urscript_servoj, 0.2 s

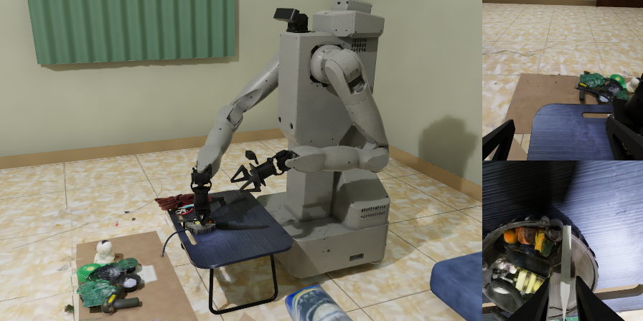R joints -47 -11 82 61 47 24 68, 550 79 42, -1 0 -100, 17 98 0, 25. L joints -30 2 4 -127 5 27 0, 451 255 271, 94 3 -35, 3 -100 1, 89. Camera 957 1705 930, -32 -88 -34, -94 34 0
servoj([-0.8221, -0.1905, 1.4234, 1.0667, 0.8244, 0.4255, 1.1911]) # right
rq_move(185) # right
servoj([-0.5258, 0.0429, 0.0620, -2.2079, 0.0812, 0.4741, -0.0063]) # left
rq_move(3) # left

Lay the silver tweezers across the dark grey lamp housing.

servoj([-0.8398, -0.2574, 1.3927, 1.2009, 0.7817, 0.3980, 1.2776]) # right
rq_move(146) # right
servoj([-0.5290, 0.0427, 0.0618, -2.2053, 0.0810, 0.4686, -0.0061]) # left
